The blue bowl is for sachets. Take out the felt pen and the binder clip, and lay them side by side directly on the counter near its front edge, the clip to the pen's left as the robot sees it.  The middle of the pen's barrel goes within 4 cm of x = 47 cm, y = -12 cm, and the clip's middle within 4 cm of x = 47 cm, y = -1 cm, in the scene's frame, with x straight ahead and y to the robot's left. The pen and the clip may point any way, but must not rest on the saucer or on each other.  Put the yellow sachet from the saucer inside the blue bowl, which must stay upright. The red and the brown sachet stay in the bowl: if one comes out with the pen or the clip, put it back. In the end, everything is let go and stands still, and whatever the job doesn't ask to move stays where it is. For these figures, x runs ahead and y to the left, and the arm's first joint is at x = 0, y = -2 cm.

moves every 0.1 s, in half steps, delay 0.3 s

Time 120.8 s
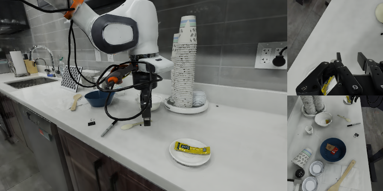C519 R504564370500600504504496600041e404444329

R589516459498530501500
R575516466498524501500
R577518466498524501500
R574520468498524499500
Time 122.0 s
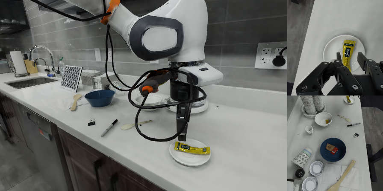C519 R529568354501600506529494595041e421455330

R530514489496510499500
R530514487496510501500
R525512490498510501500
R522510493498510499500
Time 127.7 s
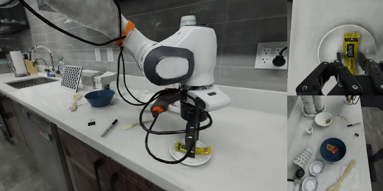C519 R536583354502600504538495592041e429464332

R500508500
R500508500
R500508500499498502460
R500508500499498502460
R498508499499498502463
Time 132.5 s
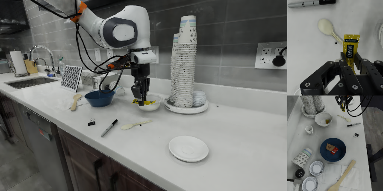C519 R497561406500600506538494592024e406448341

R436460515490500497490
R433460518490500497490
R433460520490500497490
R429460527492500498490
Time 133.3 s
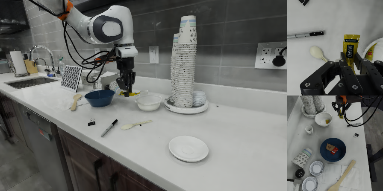C519 R480557423499600506538495592024e400446343

R449462520491500496490
R450462524491500496490
R450464526491500496490
R443464535493500496490
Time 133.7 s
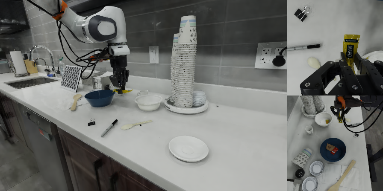C519 R471555431498600505538496592024e398446345

R457468524493500496490
R456472528491500496490
R457474532491500496490
R450476543491500496490
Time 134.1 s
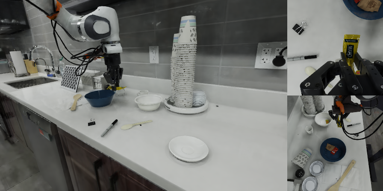C519 R463553439498600505538496592024e396446347

R463480532491500496490
R462486536491500496490
R461490538491500496490
R455490546491500496490
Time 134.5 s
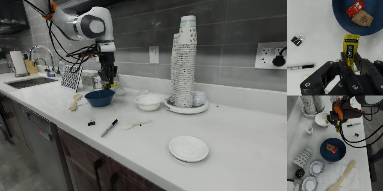C519 R453552448498600505538496592024e394446350

R466488535491500496490
R466496537491500494490
R465504539491500494490
R459512545491500494490
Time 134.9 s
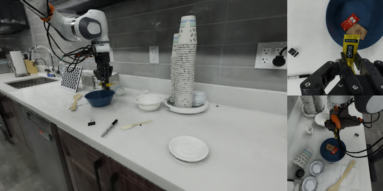C519 R445553457497600504538497592024e394448354

R471508532493500494490
R478524527493500494490
R488538524493500494490
R487554526494500492490
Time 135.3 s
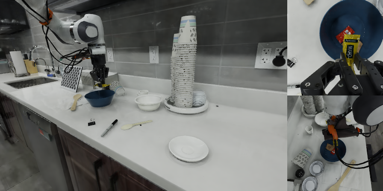C519 R438557464497600503538498592024e394451358

R494540521496500493490
R500544515496500493490
R508542508498500491490
R514540504498500491490
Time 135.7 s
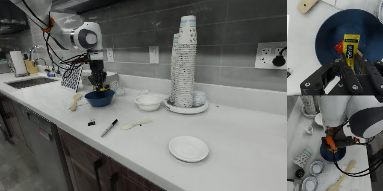C519 R434564468496600501538500592024e395455363

R512536501498500491490
R511526499498498491490
R513516497498498491490
R514508495498498491490
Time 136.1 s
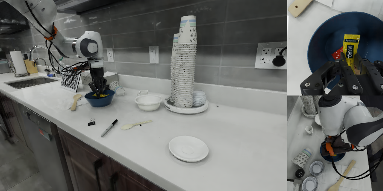C519 R432574470496600501539501592024e396459367

R514502495498500491490
R514500495496500491490
R514500493496498491490
R514500495498498491490
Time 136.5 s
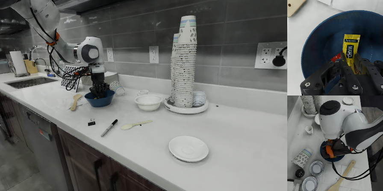C519 R432580470496600501539501592024e397462369

R516500496498498491490
R516494496498498491490
R516494494498498491490
R516494494498498491490
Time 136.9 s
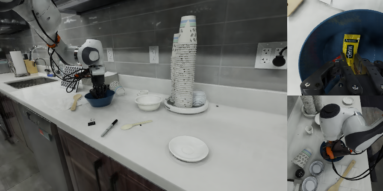C519 R432582470496600501539501592024e397462370

R516494494498498491490
R514494493498498491490
R514494493496498491490
R512494493498500493490
R510494492
R508494494
R506494493
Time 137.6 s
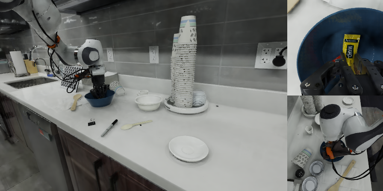C519 R433582470498600501538500593024e397463370

R502494494
R499494496
R497494497
R497494497
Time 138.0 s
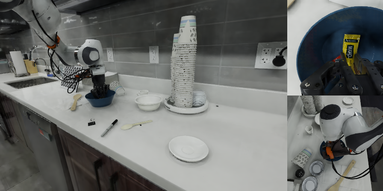C519 R434582470499600500538500592024e397463370

R497494497
R497494497
R497494497
R497494497
R497496497
R497498495
R497500495
R497500497
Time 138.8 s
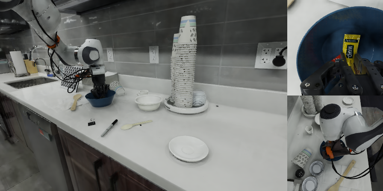C519 R434582470500600500538500592024e397462370

hold
hold
hold
R498500499498500499517
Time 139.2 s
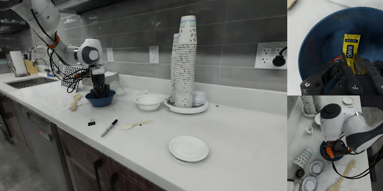C519 R434582469500600500538500592024e397462370

R498500499498500499517
R500500500500500500517
R502500501500500500515
R504500501500500500506
hold
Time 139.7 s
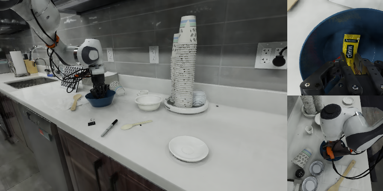C519 R434582469499600500538501592034e397462370

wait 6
R501470502
R501440502
R499394502500498500540
R498360501500498500540
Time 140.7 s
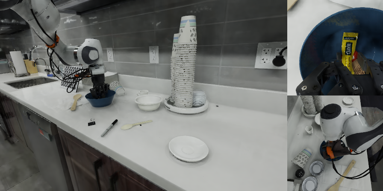C519 R434581469499600499538501592040e396461369

R496352501502498501540
R491358502501498502535
R487408503501498504526
R486456505503498505517
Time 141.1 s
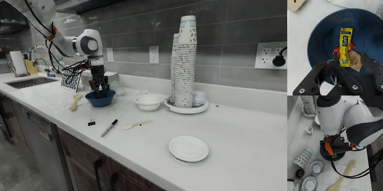C519 R435567469501600499539501592058e395458366

R485494509502498507507
R485512509502498507500
R485514509502498507500
R485514509502498507500
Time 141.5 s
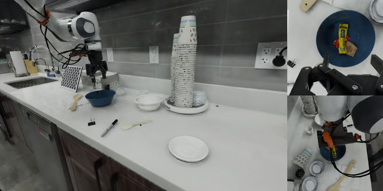C519 R436551468502600499539500592088e392453361

R487512509502496507500
R492510508
R498504508
R502500507
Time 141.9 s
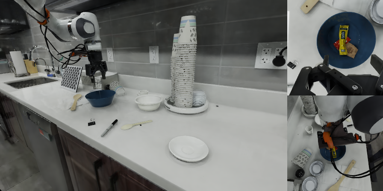C519 R435552469501600499539501592088e392453361

R505498505
R507498506
R505498503
R503498503
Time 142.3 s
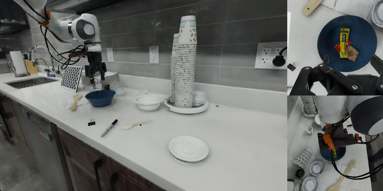C519 R433553469499600499538501593088e392453362

hold
hold
hold
hold
